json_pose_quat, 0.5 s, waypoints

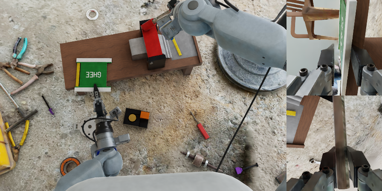R 682 -128 325, 61 8 -79, 64 55 54, 15. L 471 173 146, 99 17 0, 1 -1 -100, 19. Camera 104 7 1197, 29 -2 -96, -5 -100 0
{"right": {"position": [0.682, -0.128, 0.325], "rotation": [0.266, 0.437, 0.839, 0.184], "gripper": 0.015}, "left": {"position": [0.471, 0.173, 0.146], "rotation": [0.540, -0.541, 0.453, -0.459], "gripper": 0.019}}

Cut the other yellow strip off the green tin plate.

{"right": {"position": [0.682, -0.128, 0.324], "rotation": [0.266, 0.437, 0.839, 0.186], "gripper": 0.000}, "left": {"position": [0.471, 0.176, 0.144], "rotation": [0.541, -0.543, 0.453, -0.454], "gripper": 0.000}}
